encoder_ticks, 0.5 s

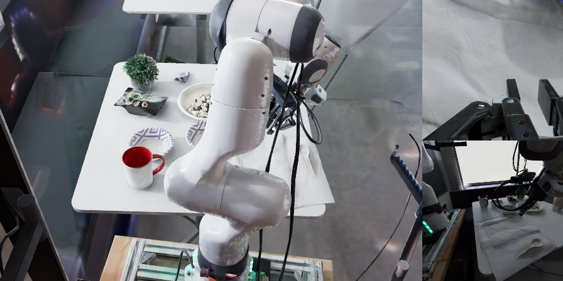R joints -8 22 -11 -121 29 123 20, 494 -97 99, -14 40 -91, 85 51 10, 23. Camera -565 -30 1063, 71 8 -70, 13 -99 1
1954,2299,1920,671,2375,3452,2272,23

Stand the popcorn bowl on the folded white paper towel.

1900,2349,1986,725,2423,3412,1979,23
